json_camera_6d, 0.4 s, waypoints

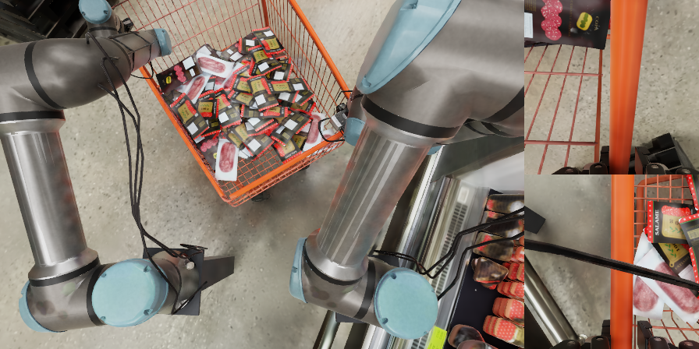R 288 -150 978, 4 27 96, -51 -82 25, 27. L -536 -523 1067, -25 -21 94, -84 54 -10, 26. Camera 1616, -5 -26 -97
{"right": {"position": [0.288, -0.150, 0.978], "rotation": [-0.860, 0.500, -0.099, -0.508, -0.824, 0.252], "gripper": 0.027}, "left": {"position": [-0.536, -0.523, 1.067], "rotation": [0.486, 0.815, 0.316, -0.837, 0.538, -0.102], "gripper": 0.026}}

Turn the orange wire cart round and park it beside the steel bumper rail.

{"right": {"position": [0.260, -0.234, 1.001], "rotation": [-0.726, 0.671, -0.150, -0.686, -0.693, 0.223], "gripper": 0.027}, "left": {"position": [-0.632, -0.409, 1.039], "rotation": [0.629, 0.697, 0.345, -0.695, 0.703, -0.153], "gripper": 0.025}}
